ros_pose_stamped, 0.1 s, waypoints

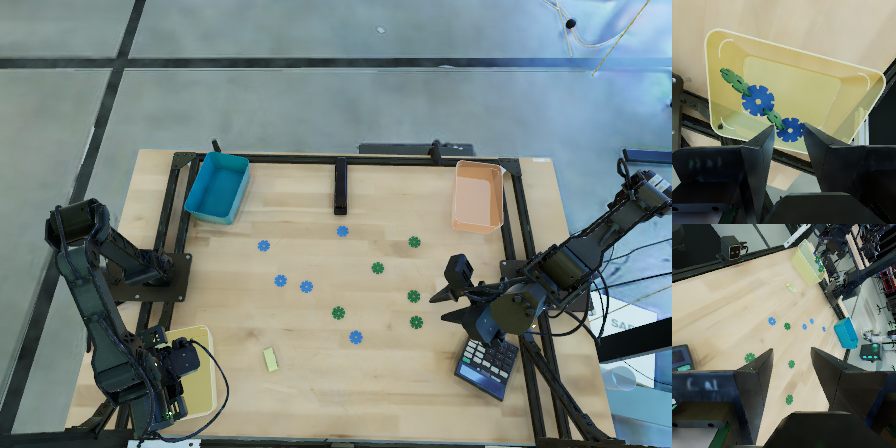R -112 -188 229, 2 71 -70, 60 55 58, 42. L -243 371 94, 2 7 -100, -90 -43 -5, 31. Camera -305 16 1027, 42 1 -91, 2 -100 0
right_pose: {position: {x: -0.1115, y: -0.1875, z: 0.2291}, orientation: {x: -0.295, y: -0.874, z: -0.369, w: 0.113}}
right_gripper: {position: 0.0422}
left_pose: {position: {x: -0.2428, y: 0.3709, z: 0.0939}, orientation: {x: -0.845, y: 0.534, z: 0.009, w: 0.034}}
left_gripper: {position: 0.0313}

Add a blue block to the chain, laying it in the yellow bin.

right_pose: {position: {x: -0.1118, y: -0.1874, z: 0.2295}, orientation: {x: -0.297, y: -0.873, z: -0.370, w: 0.113}}
right_gripper: {position: 0.0423}
left_pose: {position: {x: -0.2443, y: 0.3697, z: 0.0803}, orientation: {x: -0.842, y: 0.536, z: 0.013, w: 0.056}}
left_gripper: {position: 0.0259}
